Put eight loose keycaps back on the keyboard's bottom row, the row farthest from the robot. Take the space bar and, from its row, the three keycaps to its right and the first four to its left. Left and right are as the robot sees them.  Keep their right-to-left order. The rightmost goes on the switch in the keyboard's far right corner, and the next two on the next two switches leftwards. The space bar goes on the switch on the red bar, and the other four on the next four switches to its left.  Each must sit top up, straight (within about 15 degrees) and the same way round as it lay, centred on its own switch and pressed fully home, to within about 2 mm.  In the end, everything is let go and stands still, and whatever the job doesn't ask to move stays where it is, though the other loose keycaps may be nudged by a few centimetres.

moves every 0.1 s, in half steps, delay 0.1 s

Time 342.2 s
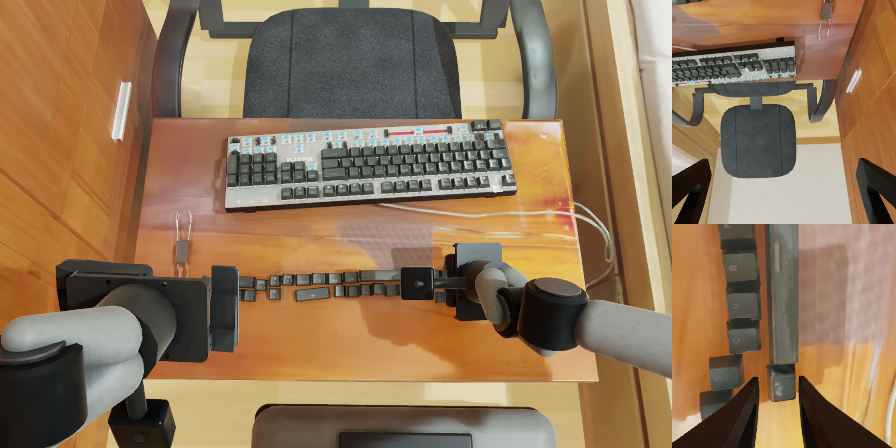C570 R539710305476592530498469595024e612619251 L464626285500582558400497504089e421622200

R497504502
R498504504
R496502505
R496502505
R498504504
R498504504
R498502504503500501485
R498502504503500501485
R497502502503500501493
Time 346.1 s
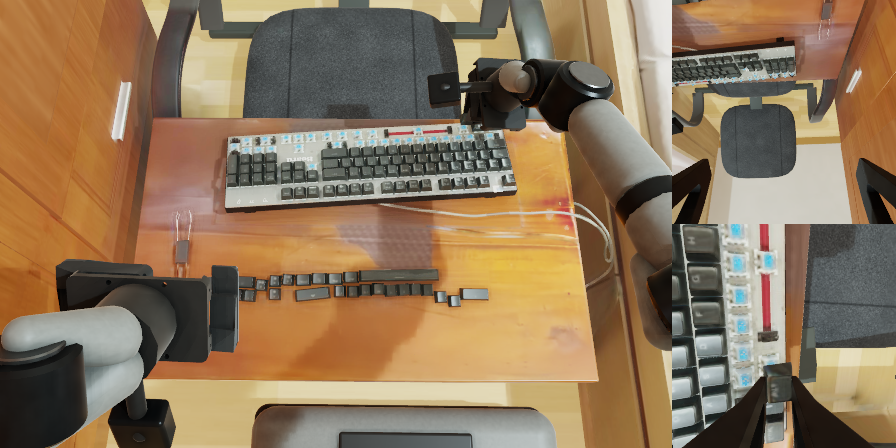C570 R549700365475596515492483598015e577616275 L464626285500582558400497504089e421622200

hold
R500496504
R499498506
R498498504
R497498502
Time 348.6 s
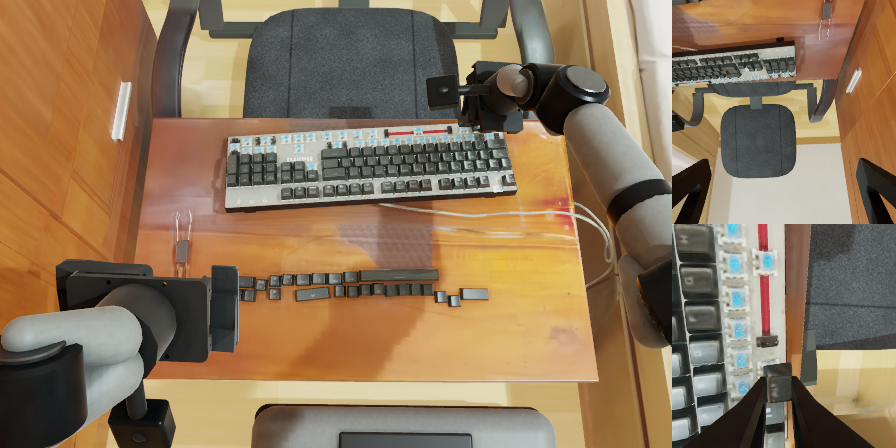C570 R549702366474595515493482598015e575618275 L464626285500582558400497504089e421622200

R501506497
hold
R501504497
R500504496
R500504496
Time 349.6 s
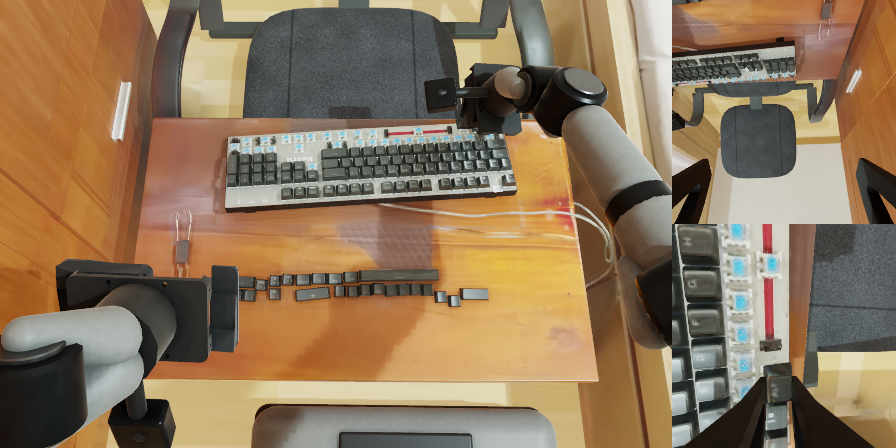C570 R548702365474595515492482598015e575618275 L464626285500582558400497504089e421622200

hold
R502504499
R503508498
R506516494
R504520491
R503522489
R503524489
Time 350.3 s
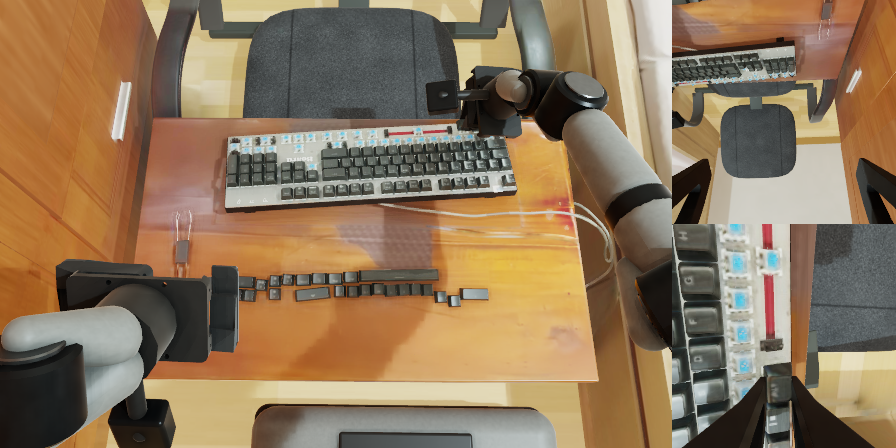C570 R549704365473595516493481598015e575619275 L464626285500582558400497504089e421622200

R504522488
R504516491
R504514491
R504516491
R504514491
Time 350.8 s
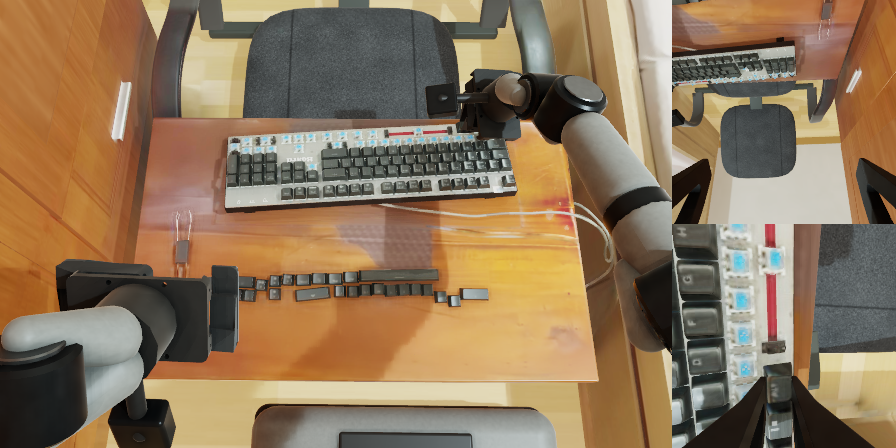C570 R549705365473595516492481598015e575620275 L464626285500582558400497504089e421622200

R503516489
R504514491
R504514491
R504514491
R501506497497502499514
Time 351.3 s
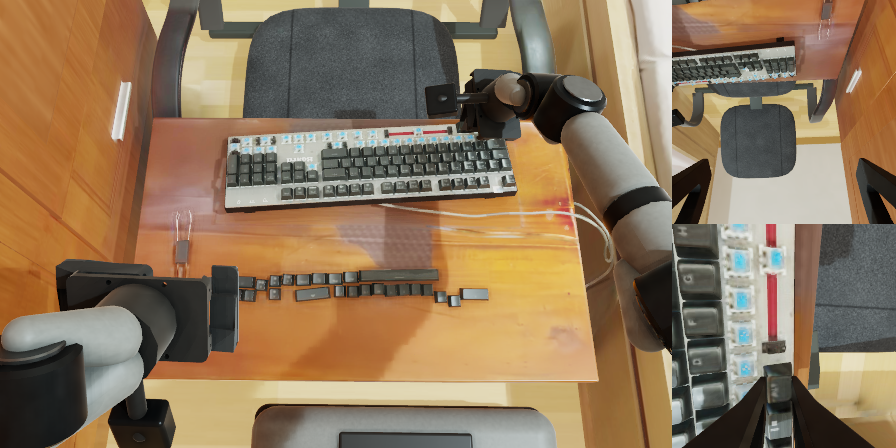C570 R549705365474595516492481598015e575619275 L464626285500582558400497504089e421622200

R499498503497502499509
R499488503497500499505
R500478500
R499454498
R506436499502502496500
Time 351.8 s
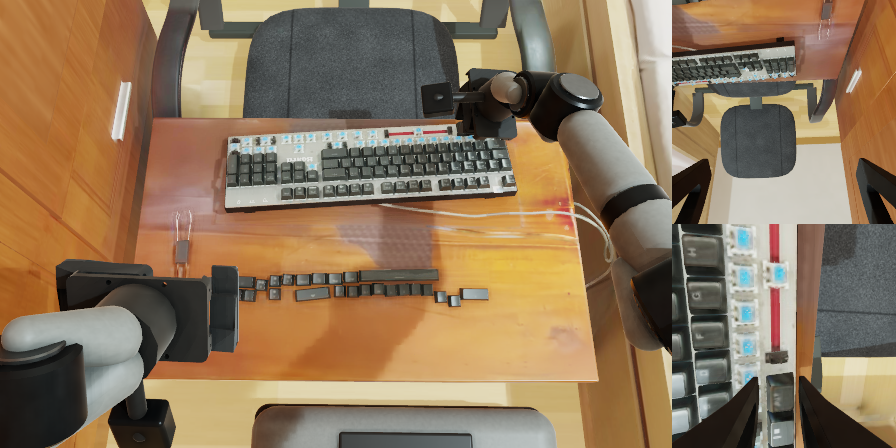C570 R547704364473595514492484598024e576618275 L464626285500582558400497504089e421622200

R489436471510504496500
R476452437512504497500
R472476409509504499500
R482486410509506499500
R475486410509504499500
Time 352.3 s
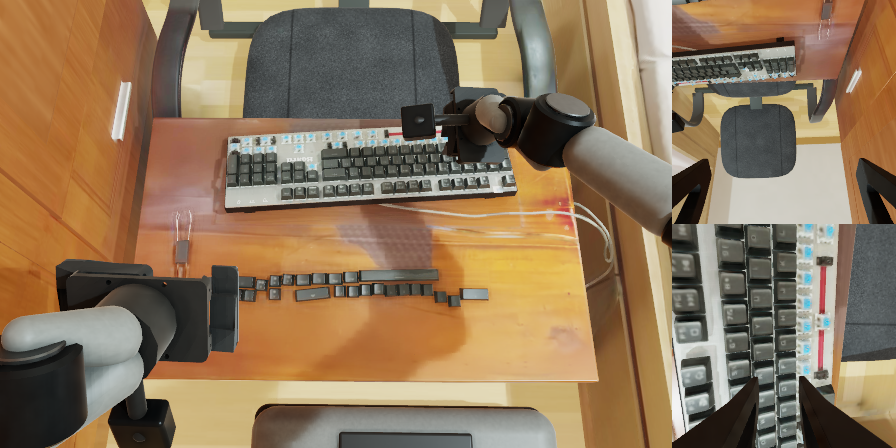C570 R538694349474594520494478597024e593610269 L464626285500582558400497504089e421622200

R465482411511502498500
R461482409511502498500
R460486407510504501500
R462506411510504501500
R462528411509502499500
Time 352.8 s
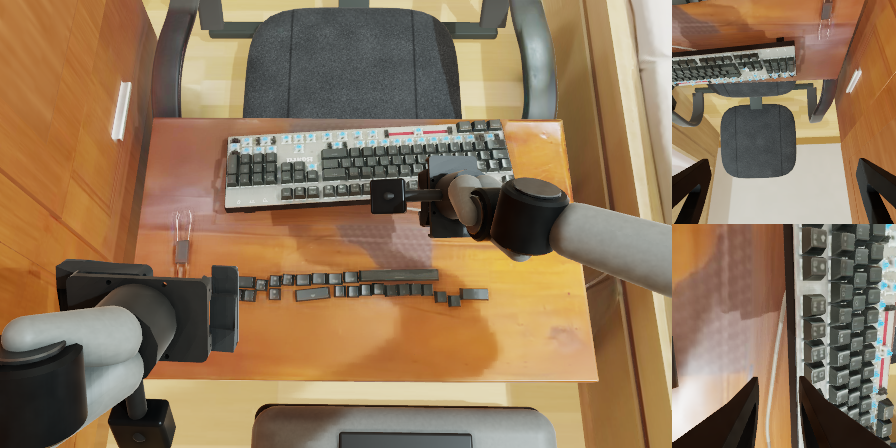C570 R527691325474592529496469595024e602608263 L464626285500582558400497504089e421622200

R470550424
R474554446
R479542470
R485530483
R498520492
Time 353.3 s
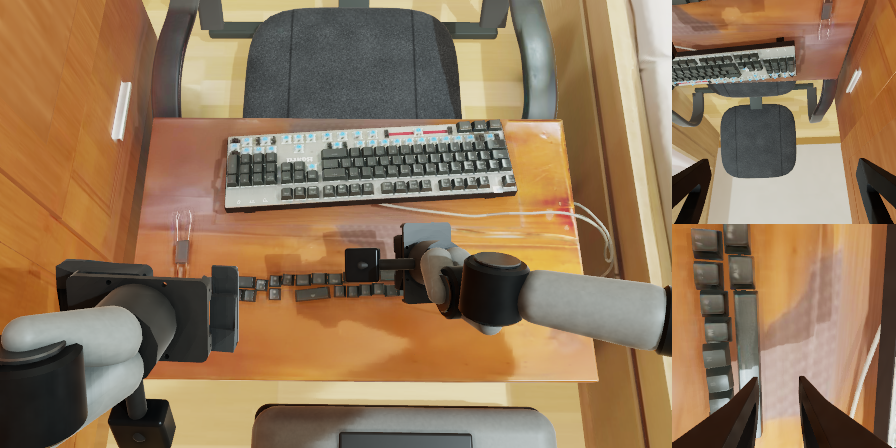C570 R521702308474592530497469595024e601618261 L464626285500582558400497504089e421622200

R501514494
R502510499e503516493
R502508499e503516493
R502504499
R500496504
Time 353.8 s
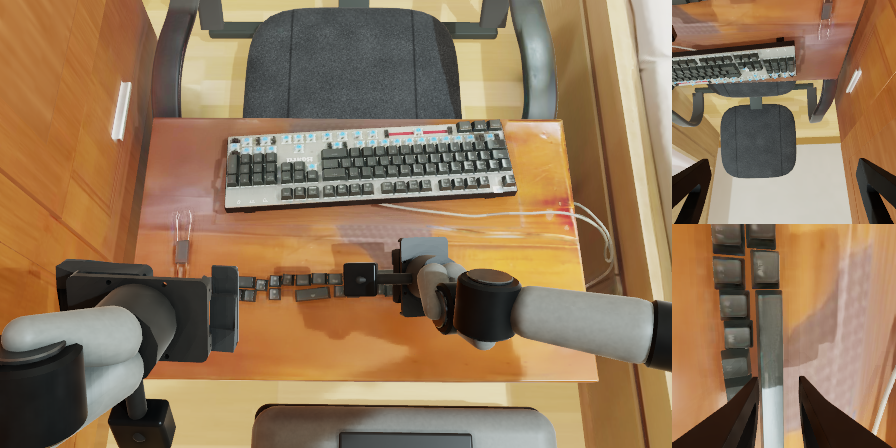C570 R521706306475592530497468595024e601621260 L464626285500582558400497504089e421622200

R501494509
R501494509
R501494509
R500494507
R500494507
R500496504
R500496504
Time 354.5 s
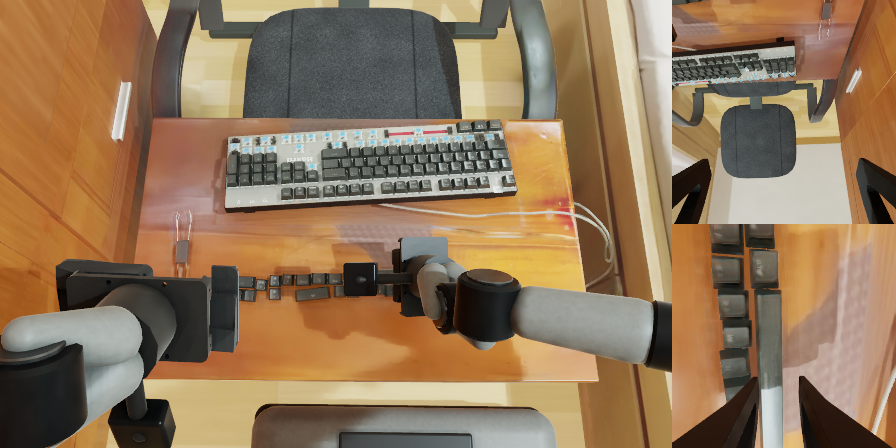C570 R521706306475592530497468595024e601622260 L464626285500582558400497504089e421622200

R500496504
R500496504
R499496503
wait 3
R501502502
R500506500
R500510500
R499512498
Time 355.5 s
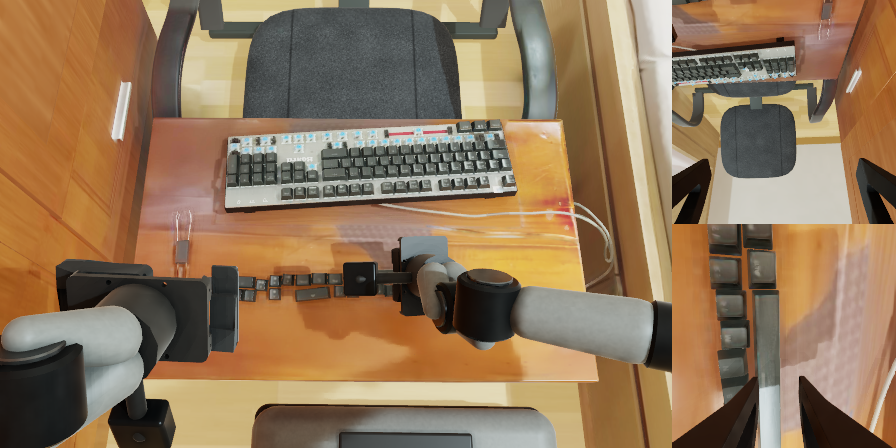C570 R521706306475592531496467594024e601622260 L464626285500582558400497504089e421622200

R500514500
R501514502
R498514501
R497512499
R497514499
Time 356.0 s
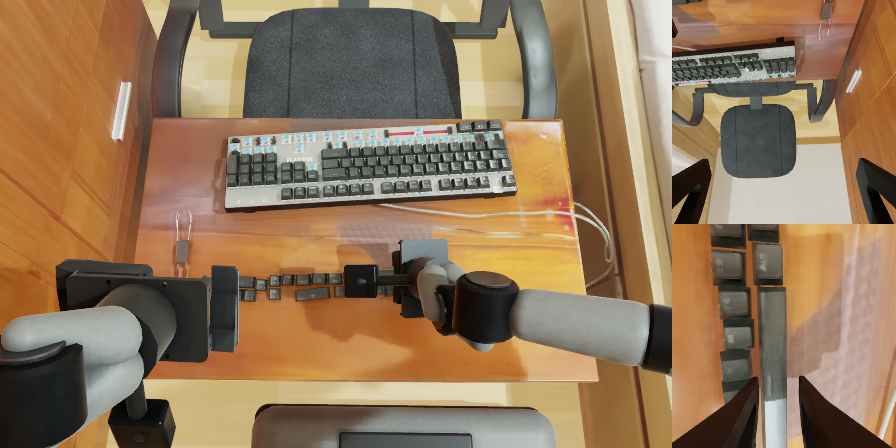C570 R521709306475592530496468595024e600623260 L464626285500582558400497504089e421622200

R498512501
R498508501
R497504502
R497502502
R498502504
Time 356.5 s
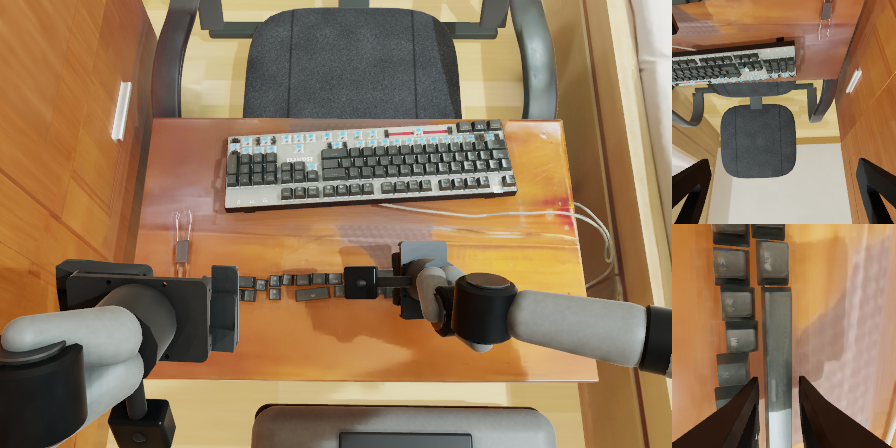C570 R521710306475592530496468595024e600624259 L464626285500582558400497504089e421622200

R498502504
R498502504
R498502501
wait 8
R498500501500500500485
R498500501500500500485
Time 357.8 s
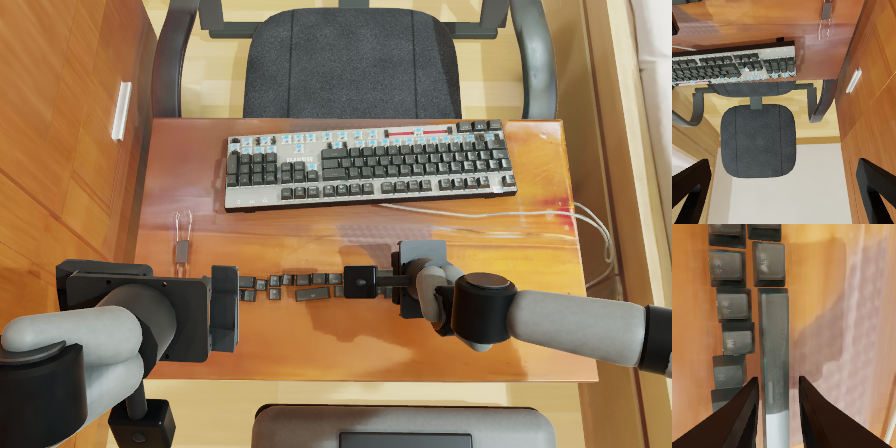C570 R521710306475592531497467594020e600624259 L464626285500582558400497504089e421622200

R500500500500500500494
R500500500500500500494
R503492501500500500494
R506484501
R510464508
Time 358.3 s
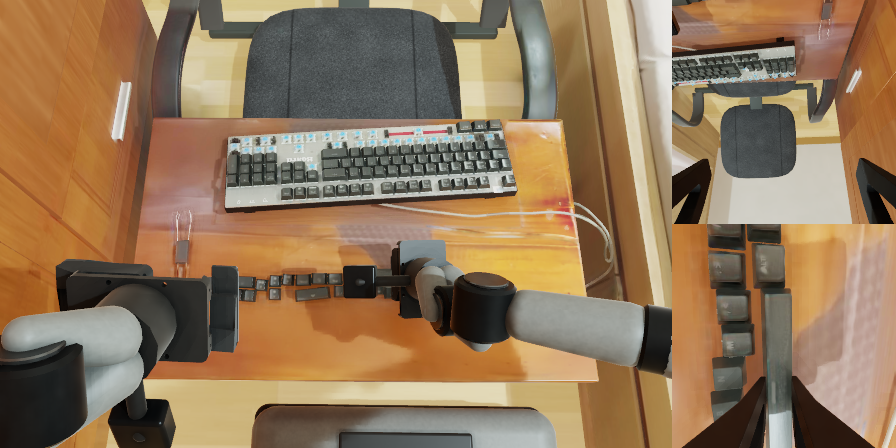C570 R521710307475592531497467594015e600623260 L464626285500582558400497504089e421622200

R513448513
R515432528493500500490
R516422544490500499504
R517428574493500500500
R515444585493498500500
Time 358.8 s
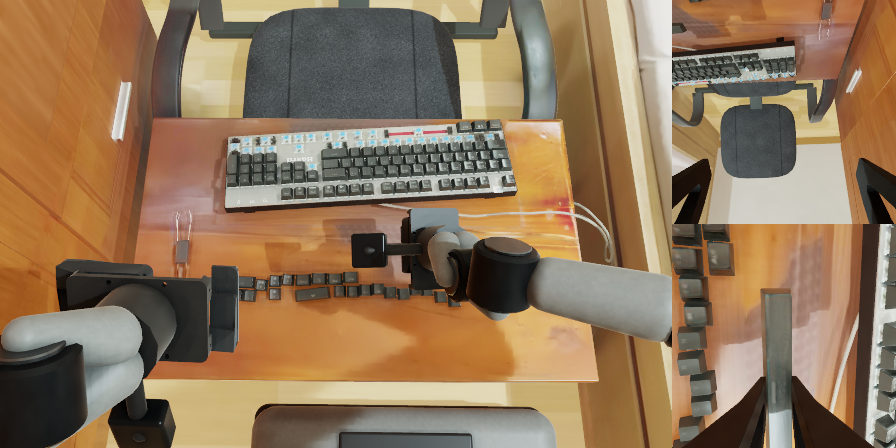C570 R523696314474592528496470595015e601615262 L464626285500582558400497504089e421622200

R522478597489500497500
R516494598490498499500
R510500600493496500490
R510502597491496501490
R510502600491496501504
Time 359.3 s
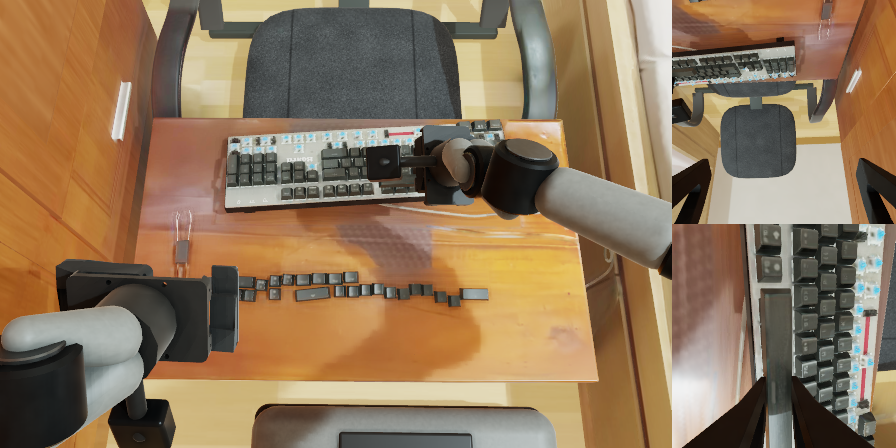C570 R528692339474594521494477597015e594610268 L464626285500582558400497504089e421622200

R507502599490498499500
R501508582493498500500
R493512565494496501500
R489524535494496501500
R488532512
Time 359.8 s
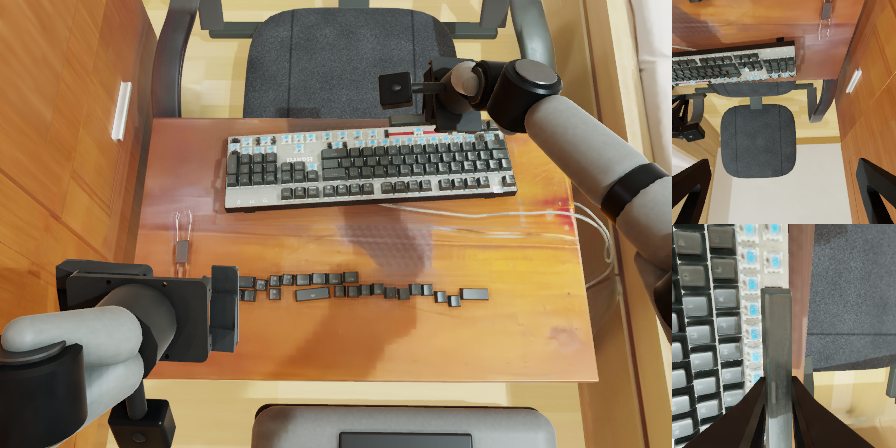C570 R533694363475595517494481598015e576612275 L464626285500582558400497504089e421622200

R486530499497498502490
R487520498
R496512500497500499504
R497510499
R492506495
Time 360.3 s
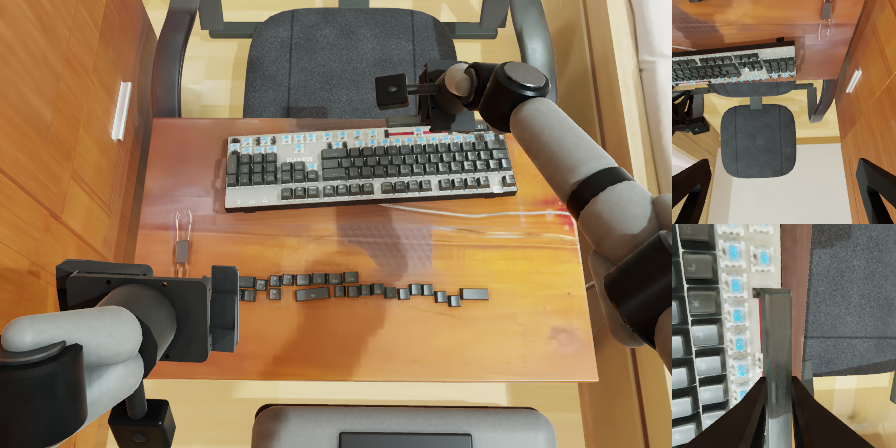C570 R531699365475595516493481598015e567614277 L464626285500582558400497504089e421622200

R495502496
hold
hold
hold
R500500496498500501490
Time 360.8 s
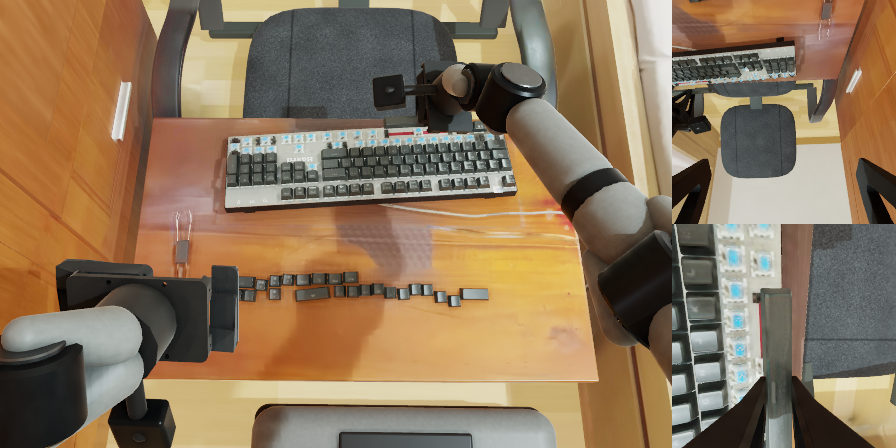C570 R531699365475595516493482598015e566614277 L464626285500582558400497504089e421622200

R499500498498500501504
hold
hold
R499500498500500500490
R499500498500500500504
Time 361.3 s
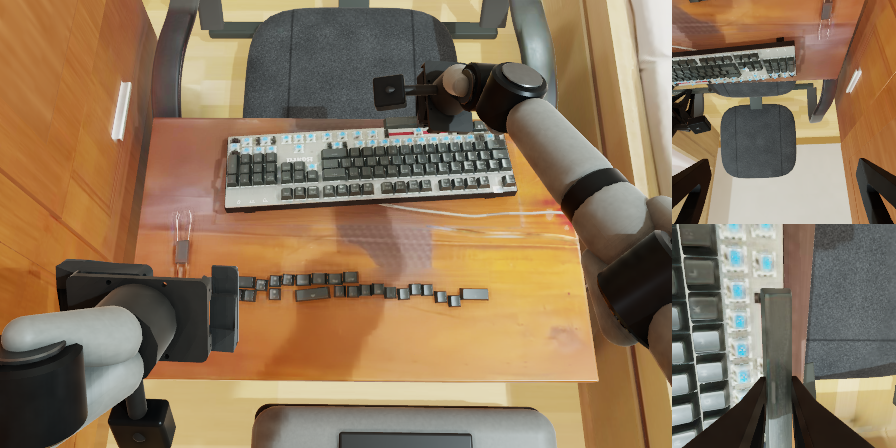C570 R531700364475595515493482598015e566614277 L464626285500582558400497504089e421622200

hold
hold
hold
hold
R500502500500500500490
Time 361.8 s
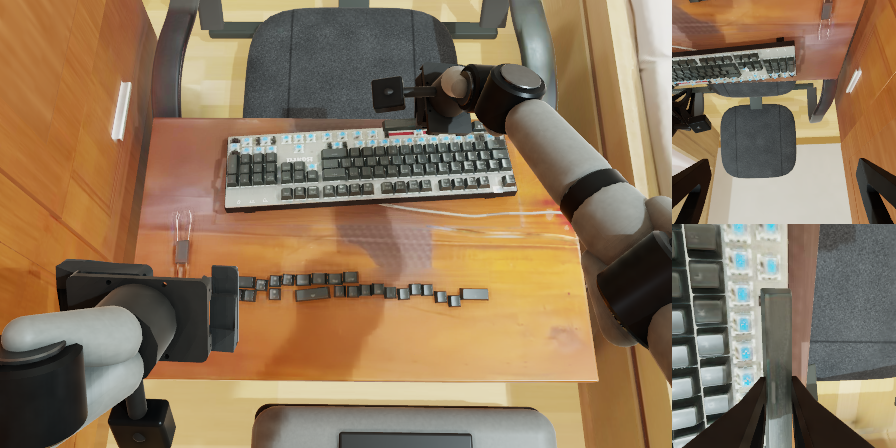C570 R530700364474596515493483598015e566614277 L464626285500582558400497504089e421622200

R499502498
R497504499500500500504
hold
R499504503
R496506500
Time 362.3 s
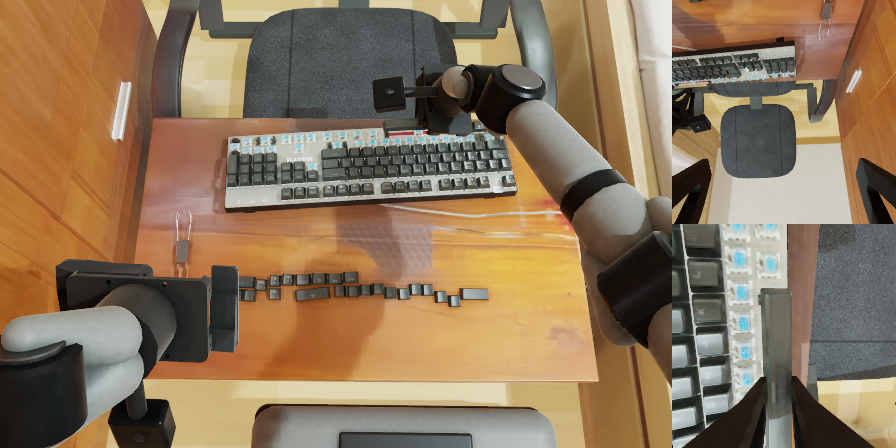C570 R530700364474595515493483598015e566615277 L464626285500582558400497504089e421622200

R496510498
R496512498500498500490
R498514497
R497516495500498500504
R498518492
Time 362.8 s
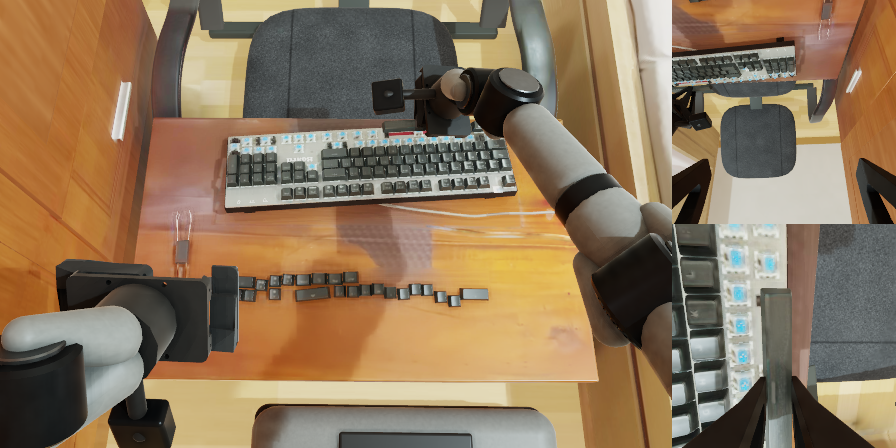C570 R530702364474595515493482598015e565616277 L464626285500582558400497504089e421622200

R501522490
R501524490
R500526488497500499490
R500524488
R501516490497500499504
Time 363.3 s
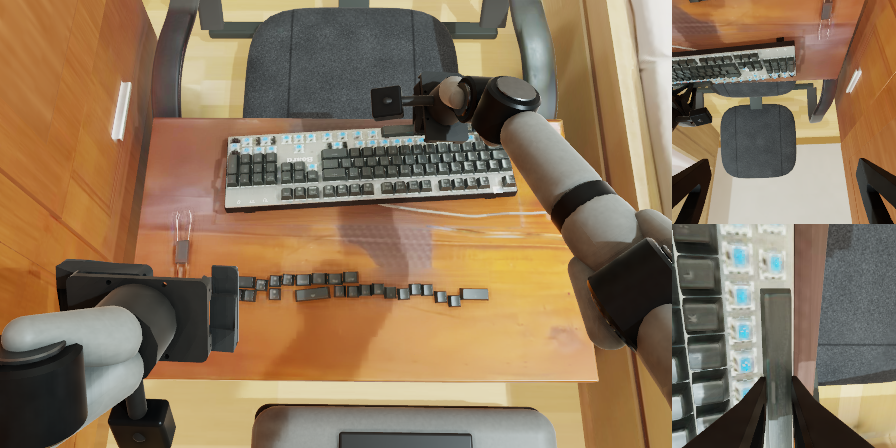C570 R530704364474595516493482598015e565618276 L464626285500582558400497504089e421622200

R501516490
R502516492
R502516492
R501516490497500499490
R501516490
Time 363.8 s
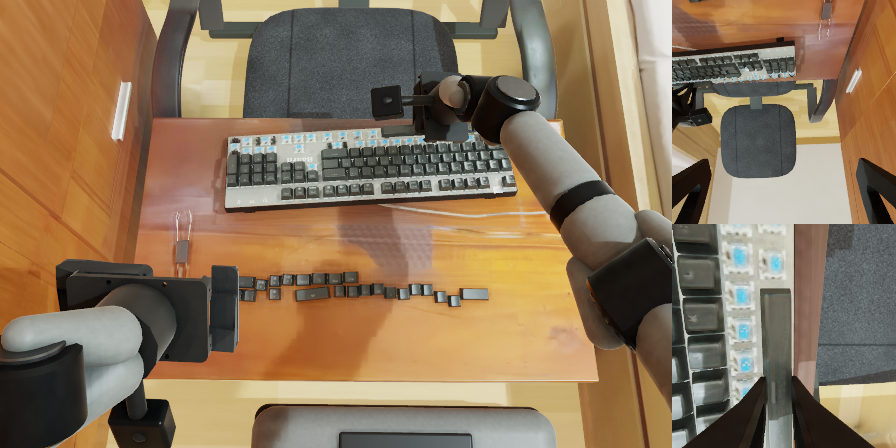C570 R530704364474595516493482598015e565618276 L464626285500582558400497504089e421622200

R501516490499500498504
R500508496499500498514
R499498503498500501509
R498488504498500501505
R497476502
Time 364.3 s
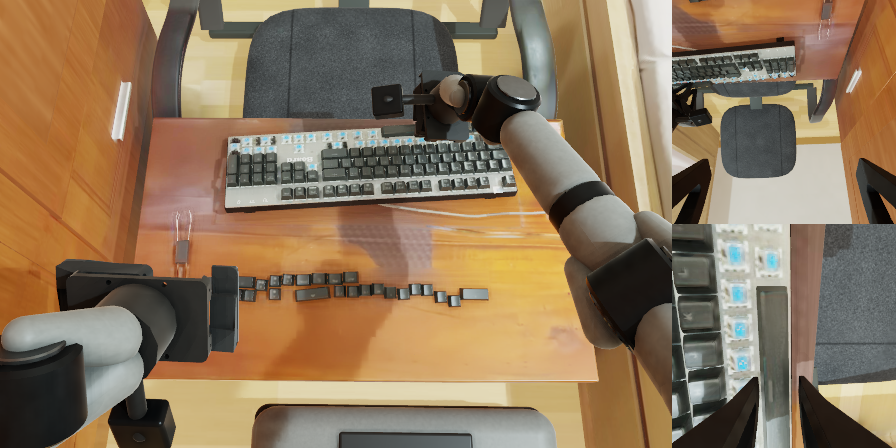C570 R530704364474595516493482598024e566618276 L464626285500582558400497504089e421622200

R493454497
R500436500503502498500
R490440473511504498500
R472454440513504499500
R466480410510504501500
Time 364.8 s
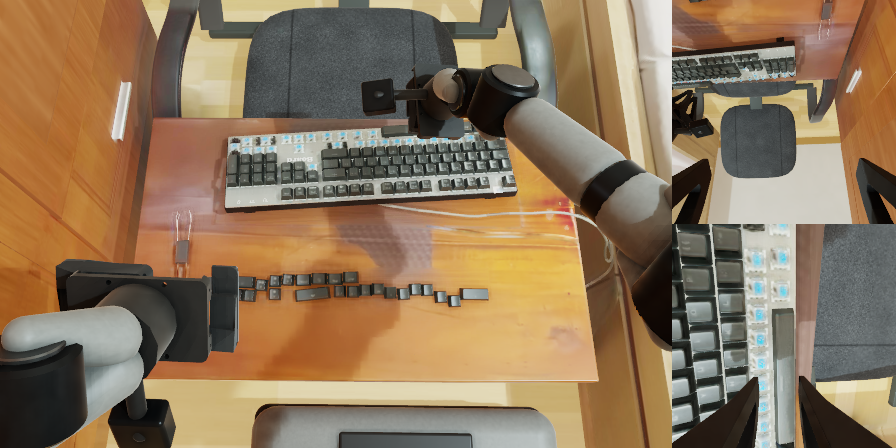C570 R525694358474595518493480598024e573610275 L464626285500582558400497504089e421622200

R473488411512506500500
R470488408512504500500
R461488406512502500500
R459488406512502500500
R458490404510504501500e520528487
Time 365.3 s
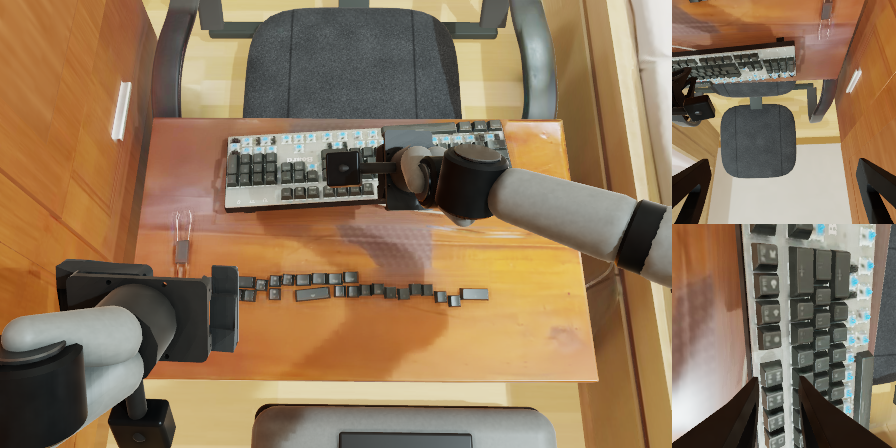C570 R514691334474593527495470595024e587609271 L464626285500582558400497504089e421622200

R458512404510504501500e509550488
R457536407510502501500
R466552425
R467554443
R475540466
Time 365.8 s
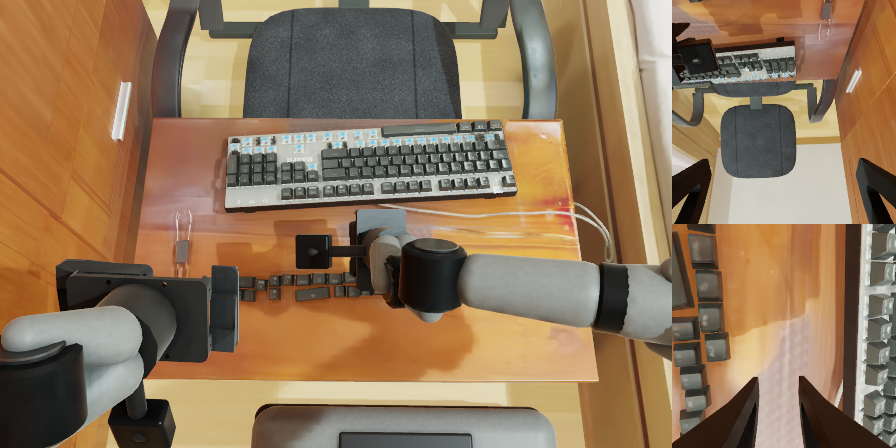C570 R506698312475591534498465594024e588619268 L464626285500582558400497504089e421622200

R483530480
R494522490
R498518489
R499512494
R501508497
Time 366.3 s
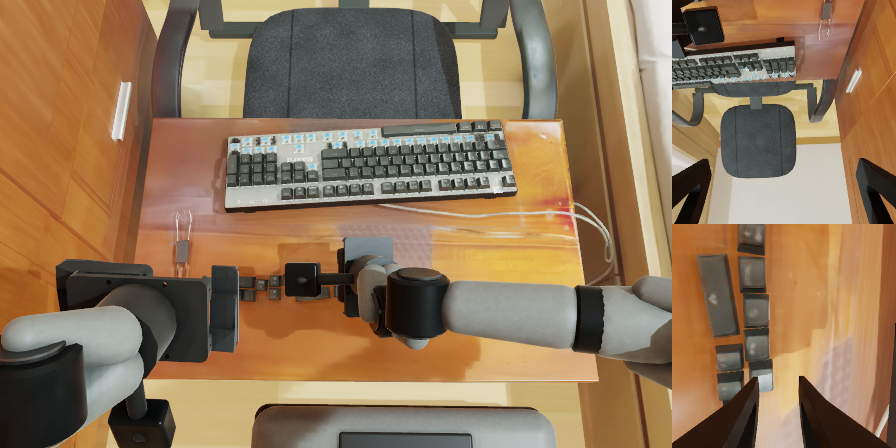C570 R502705306474591533498465594024e586625266 L464626285500582558400497504089e421622200

hold
R500500504
R500498504
R500498504
hold
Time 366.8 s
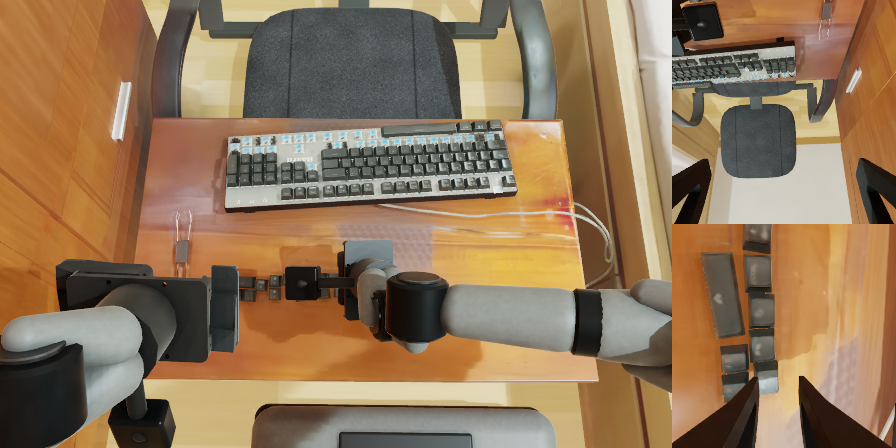C570 R502705306474591534498465593024e586626266 L464626285500582558400497504089e421622200

hold
R501504502
R502508499
R502512499
R500512500
R498510501
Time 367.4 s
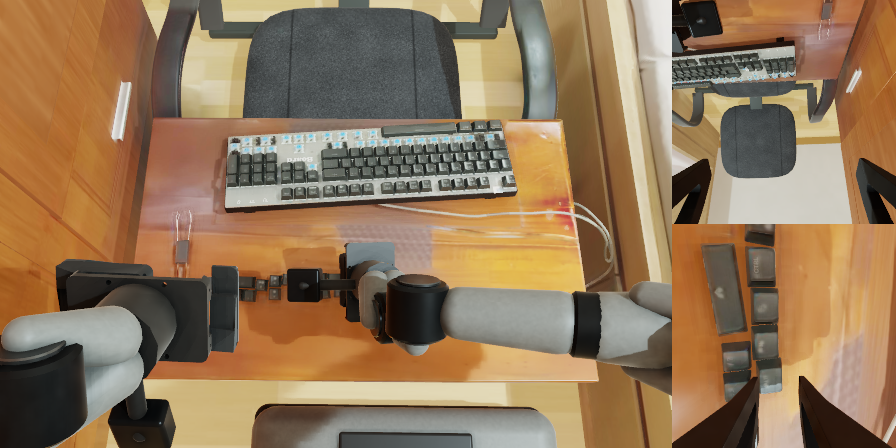C570 R503707305475591534498464593024e586627266 L464626285500582558400497504089e421622200

R496510500
R494508501
R496508500
R496508500
R496510500
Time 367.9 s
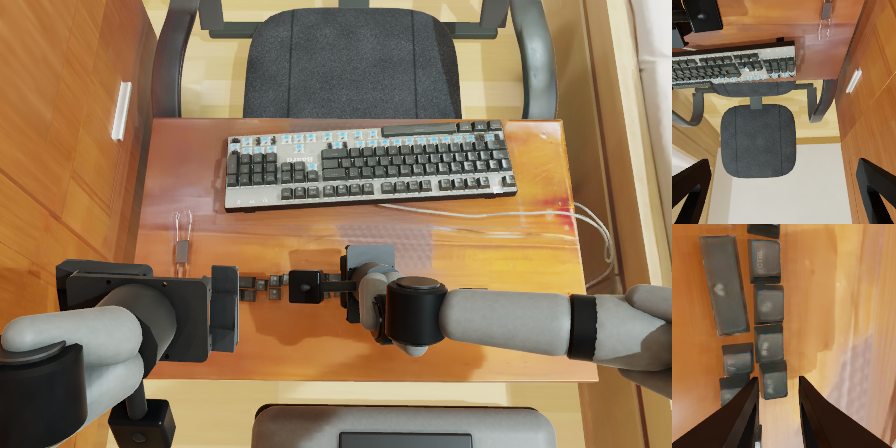C570 R504709305475591534498464593024e586628265 L464626285500582558400497504089e421622200

R496506500
R496502500
hold
R496502500
R496502500
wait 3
R497502499498498501485
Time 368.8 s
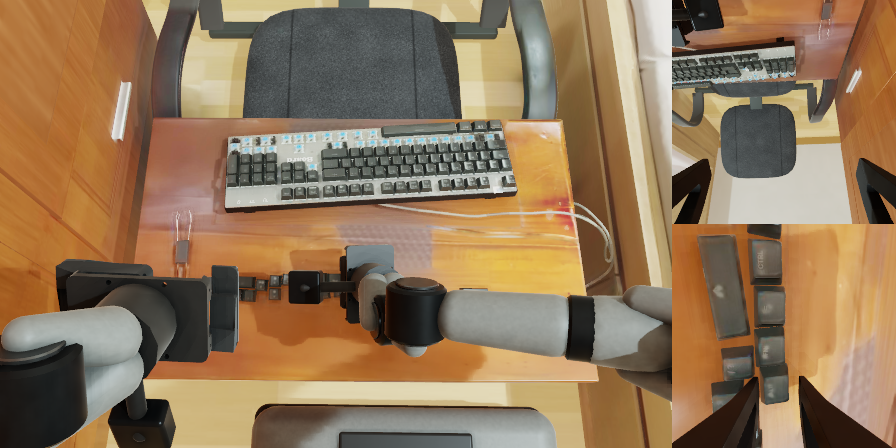C570 R503710306475591535498464593024e585628265 L464626285500582558400497504089e421622200

R497502499498498501485
R500500500500500500494
R499500498500500500495
R502492499500500500495
R504484500498500501504
